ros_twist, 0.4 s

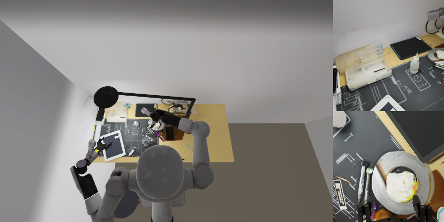R 421 60 72, 7 9 -99, 75 -66 -1, 69. L 258 436 174, 75 -31 -58, -40 -92 -2, 69. Camera 79 -25 1312, 35 -2 -94, -2 -100 1

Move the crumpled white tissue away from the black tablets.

right_twist: {linear: {x: 0.028, y: -0.019, z: -0.013}, angular: {x: -0.04, y: 0.03, z: -0.06}}
right_gripper: {position: 0.069}
left_twist: {linear: {x: 0.000, y: 0.000, z: 0.000}, angular: {x: 0.00, y: 0.00, z: 0.00}}
left_gripper: {position: 0.069}
